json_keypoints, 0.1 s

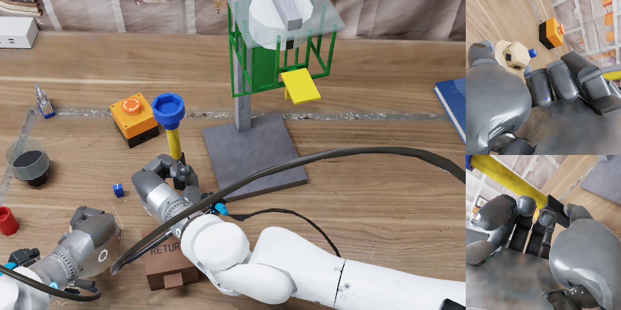R 563 145 99, 96 -17 -21, -18 -98 -4, 19, tips -45 -146 237, -46 -176 237, -11 -127 172, 11 -127 167, 23 -134 139. L 456 304 63, 78 54 -31, 57 -82 1, 53, tips -78 134 221, -79 202 222, -32 148 128, -13 150 125, 2 166 111. Camera -5 -6 892, 60 6 -80, 7 -100 -2
{"right": {"points": [447.6, 164.8, 124.3, 566.7, 164.0, 99.7, 559.8, 126.0, 98.2], "thumb": [-44.8, -145.5, 236.7], "index": [-45.6, -176.0, 237.4], "middle": [-10.8, -127.4, 172.4], "ring": [10.7, -126.6, 166.6], "little": [22.8, -134.1, 139.5]}, "left": {"points": [361.4, 239.1, 100.1, 476.5, 273.3, 63.4, 434.8, 333.8, 62.7], "thumb": [-78.3, 133.9, 220.8], "index": [-79.0, 201.9, 221.5], "middle": [-32.2, 148.4, 127.5], "ring": [-12.8, 150.4, 125.1], "little": [1.9, 165.9, 111.4]}}

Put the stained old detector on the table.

{"right": {"points": [447.6, 164.9, 124.2, 565.0, 154.8, 99.2, 561.4, 135.2, 98.5], "thumb": [-45.2, -144.7, 237.0], "index": [-45.5, -175.5, 237.3], "middle": [-10.8, -127.4, 172.5], "ring": [10.7, -126.6, 166.7]}, "left": {"points": [358.8, 240.9, 86.0, 470.2, 281.1, 53.0, 440.9, 326.3, 53.0], "index": [-78.9, 201.7, 221.5], "middle": [-32.2, 148.4, 127.6]}}
